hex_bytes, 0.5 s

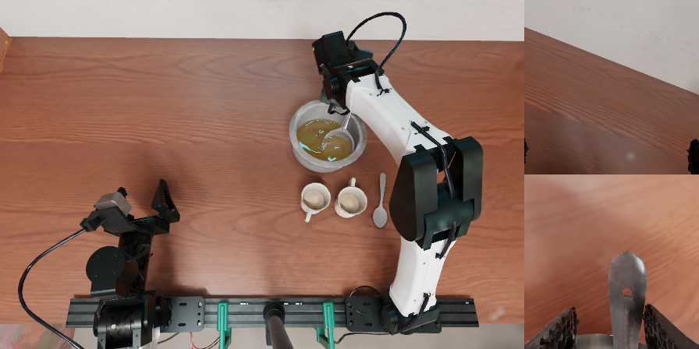R 221 670 436, 38 80 46, 90 -20 -40, 42. L -234 615 177, -3 15 99, 94 -34 9, 95. Camera 785, 1 95 32, 100 -1 0

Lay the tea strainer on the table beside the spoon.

7FE7FA8117F87FB8048FC80080080080080080001C
